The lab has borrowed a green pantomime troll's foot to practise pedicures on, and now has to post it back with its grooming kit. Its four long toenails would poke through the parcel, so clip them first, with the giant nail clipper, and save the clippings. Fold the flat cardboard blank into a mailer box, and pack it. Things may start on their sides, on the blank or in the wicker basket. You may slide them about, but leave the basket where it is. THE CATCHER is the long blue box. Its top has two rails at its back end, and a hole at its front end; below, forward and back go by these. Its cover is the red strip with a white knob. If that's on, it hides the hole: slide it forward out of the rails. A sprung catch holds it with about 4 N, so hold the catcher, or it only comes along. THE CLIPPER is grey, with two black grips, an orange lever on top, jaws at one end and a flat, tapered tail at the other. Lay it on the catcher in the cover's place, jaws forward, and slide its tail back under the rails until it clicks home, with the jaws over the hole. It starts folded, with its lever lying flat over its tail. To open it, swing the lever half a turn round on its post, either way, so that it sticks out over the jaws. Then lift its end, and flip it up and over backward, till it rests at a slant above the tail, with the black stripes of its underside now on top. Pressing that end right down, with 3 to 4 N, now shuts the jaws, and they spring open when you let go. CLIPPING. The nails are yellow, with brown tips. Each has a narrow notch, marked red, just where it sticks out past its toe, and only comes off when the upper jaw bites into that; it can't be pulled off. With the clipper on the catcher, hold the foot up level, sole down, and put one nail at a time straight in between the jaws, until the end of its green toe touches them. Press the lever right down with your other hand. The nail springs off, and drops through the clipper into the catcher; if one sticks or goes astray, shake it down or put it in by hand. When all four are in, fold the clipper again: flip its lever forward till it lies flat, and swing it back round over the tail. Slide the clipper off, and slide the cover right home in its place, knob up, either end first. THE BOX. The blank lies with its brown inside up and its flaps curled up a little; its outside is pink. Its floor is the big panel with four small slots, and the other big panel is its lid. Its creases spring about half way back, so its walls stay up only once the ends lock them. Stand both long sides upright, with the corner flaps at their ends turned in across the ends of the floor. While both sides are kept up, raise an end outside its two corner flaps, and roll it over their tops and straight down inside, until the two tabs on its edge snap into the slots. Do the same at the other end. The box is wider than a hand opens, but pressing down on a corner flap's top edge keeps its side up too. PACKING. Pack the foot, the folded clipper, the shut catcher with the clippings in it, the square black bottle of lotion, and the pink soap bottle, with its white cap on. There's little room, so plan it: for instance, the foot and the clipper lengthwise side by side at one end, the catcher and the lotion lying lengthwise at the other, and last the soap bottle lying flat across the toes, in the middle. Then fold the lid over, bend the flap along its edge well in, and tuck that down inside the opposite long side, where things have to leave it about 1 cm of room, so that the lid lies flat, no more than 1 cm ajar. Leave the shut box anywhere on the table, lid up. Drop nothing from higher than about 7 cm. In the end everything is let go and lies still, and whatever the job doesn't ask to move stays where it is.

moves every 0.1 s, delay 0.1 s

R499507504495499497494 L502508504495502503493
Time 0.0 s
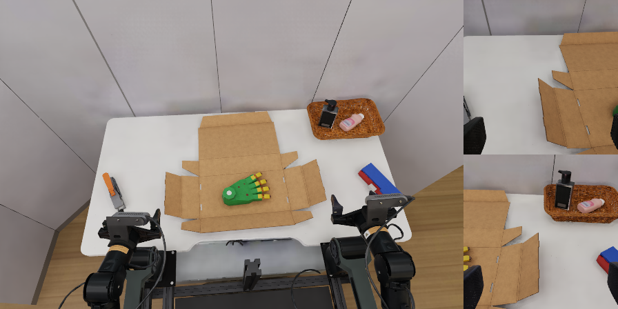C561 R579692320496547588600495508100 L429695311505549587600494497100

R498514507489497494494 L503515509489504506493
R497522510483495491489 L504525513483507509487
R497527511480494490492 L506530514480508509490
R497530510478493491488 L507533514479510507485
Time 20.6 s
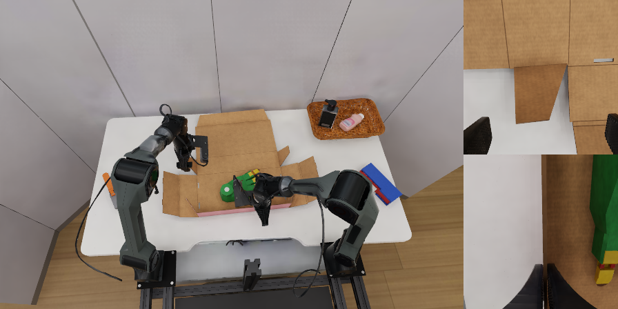C561 R518750330500600505491495599003 L450742376499600498508499400090

R501526494495501499498
R500524495495501500498
R500524494496501500498
R500524494496501499498
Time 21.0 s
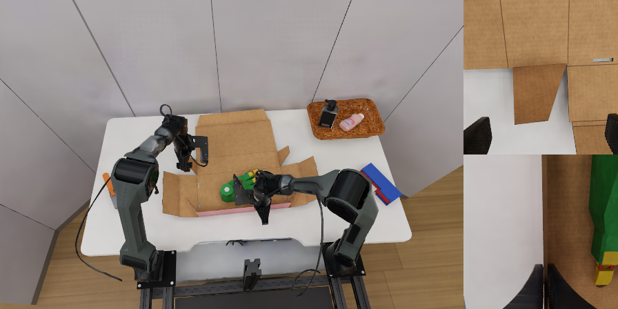C561 R518750331500600504491496599003 L450742376499600498508498400090

R500524494496501499498
R500524494496501499498
R501524494496501499498
R501524494496501499498
R500524494496501499498
R500524494496501499498
R500524494496501499498 L500507504
R500524494496501499498 L500514508500499500500
R500524494496501499498 L500521506
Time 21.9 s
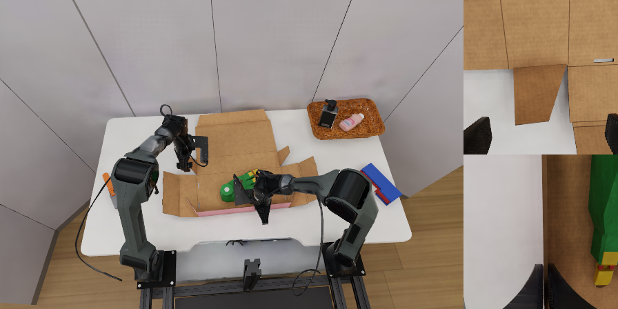C561 R518750331500600504491496600003 L450743376499600499508499400090

R500524494496501499498 L500526503
R500524494496501499498 L500522496
R500524494496501499498 L499518488
R500524494496501499498 L500511482
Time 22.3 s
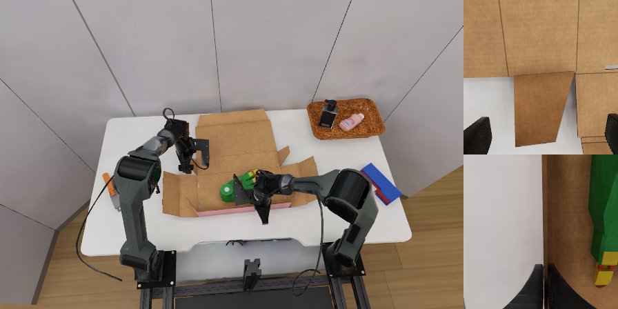C561 R518750331500600504491496600003 L451749376499600499508499400090

R500524494496501499498 L501505480
R501524494496501499498 L501499481
R501524494496501499498 L501497479
R500524494496501499498 L501496474498498500500
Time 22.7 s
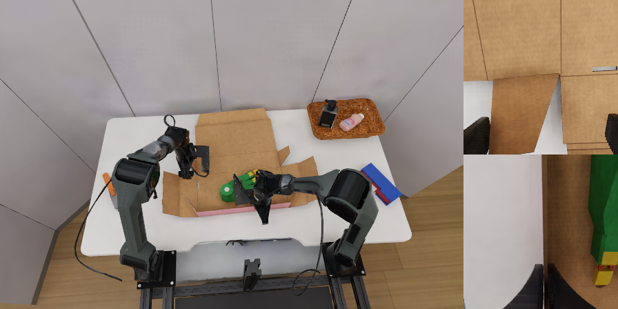C561 R518750331500600504491496600003 L451751372499600502507502400091

R500524494496501499498 L501497470496498501500
R500524494496501499498 L501498468494499501500
R500524494496501499498 L501498465493499501500
R500524494496501499498 L501500463491499501500
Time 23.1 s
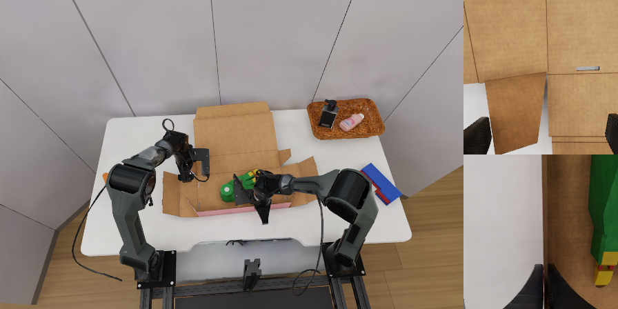C561 R518750331500600504491496600003 L452747368500600506508506400091

R500524494496501499498 L501501462489499502500
R500524494496501499498 L501503462488499502500
R500524494496501499498 L501504460486499501500
R501524494496501499498 L500506459486499501500
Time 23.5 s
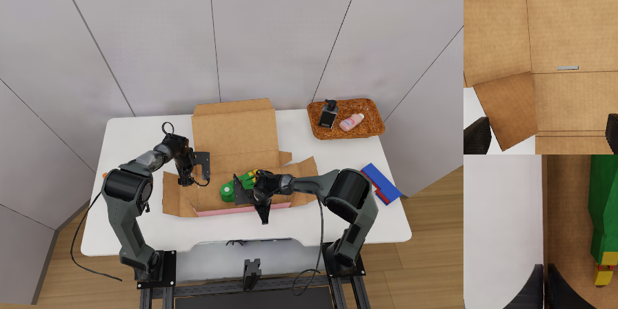C561 R518750331500600504491496600003 L452744363500600505507505400091

R501524494496501499498 L500508458486499501500
R500524494496501499498 L500510459486498502500
R500524493496501499498 L500510460486498502500
R500524493496501499498 L500511461487498502500
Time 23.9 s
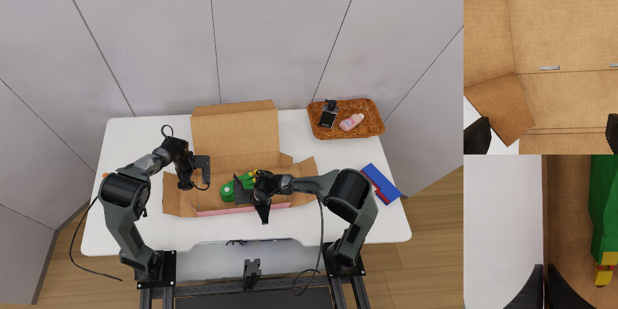C561 R518750331500600504491496600003 L453743358501600503507503400091

R501524494496501499498 L500512461488498502500
R501524494496501499498 L500512462489498502500
R501524494496501499498 L500513464490498502500
R500521494496501499498 L500513468492498501500
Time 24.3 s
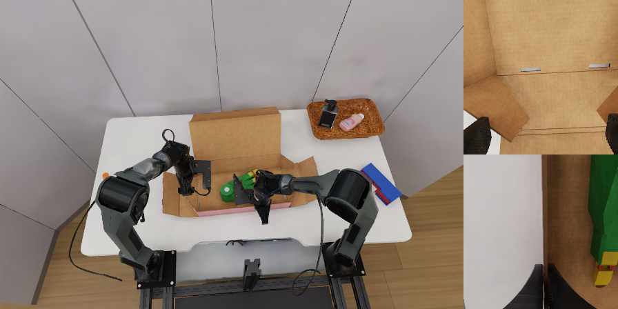C561 R518750331500600504491496600003 L454743352500600501506501400091

R500518494496501499498 L499513472494498501500
R501516493496501499498 L499512480498497501500
R501514494496501499498 L499510486502497501500
R501511494496501499498 L499508490501497501500
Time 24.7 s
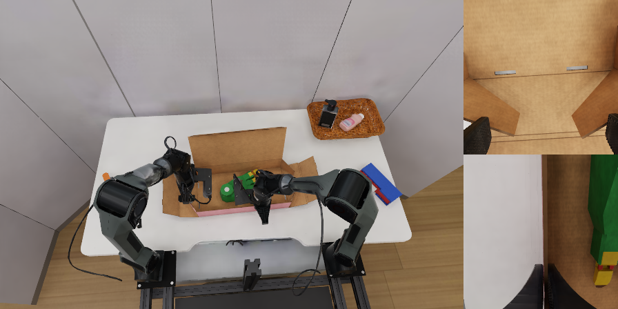C561 R518750331500600504491496600003 L454745346500600500506500400091

R502510493495501498498 L498507492
R502511493495501498498 L498507492497498501500
R502512493496501498498 L498507491496498501500
R502512493496501498498 L498508491496498502500
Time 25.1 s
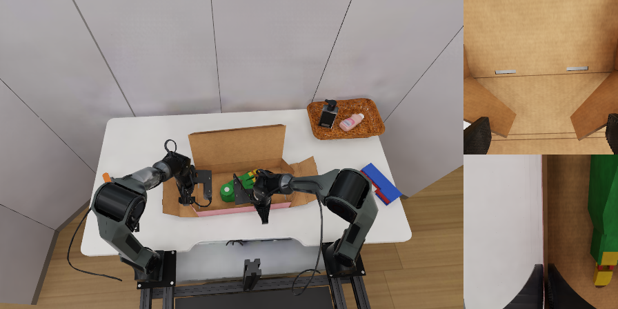C561 R518750331500600503491497600003 L454745346500600503507503400091

R502511493496502498498 L498508491496498502500
R502512493496501498498 L498507492496498501500
R502512493496501498498 L498507492496498501500
R502512493496501498498 L498508492496498501500
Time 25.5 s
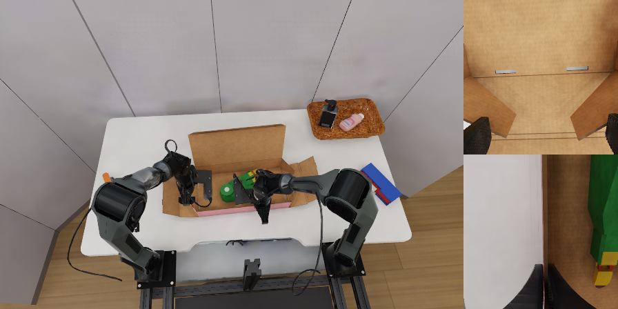C561 R518750331500600503491497600003 L454745346499600503507503400091

R502512493496501498498 L498508492496498501500
R502512493496501498514 L498507492496498501500
R502512493496501498514 L498507491496498501500
R502510493496501499510 L498508491496498501500
R499503496 L498508492496498501500
R498501499 L498507491496498501500
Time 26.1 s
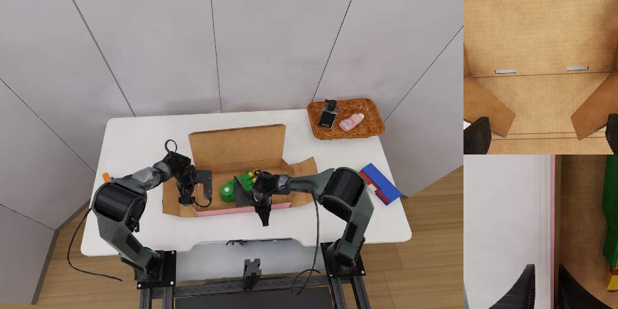C561 R519753329503600500491500600016 L454745346500600503507503400091

R498501499 L498507491496498501500
R498500499 L498508491496498501500
R498501499 L498508492496498501500
R498501499 L498508491496498501500
R498491499 L498508492496498501500
R498481499 L498508492496498501500
R497467500 L498508491496498501500
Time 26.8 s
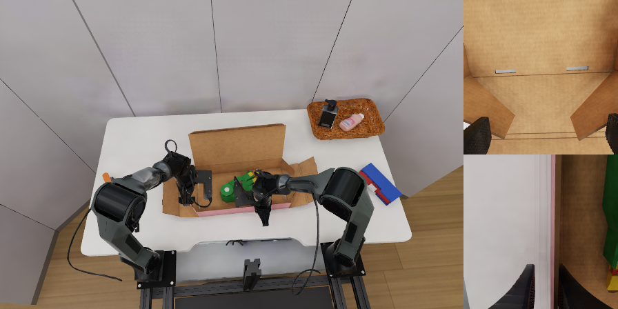C561 R519753329503600500491501600016 L454745346500600503507503400091

R497455501 L498508492496498501500
R502458504500507502500 L498508492496498501500
R508466506499512503500 L498508492496498501500
R516478509498519503500 L498508492496498501500
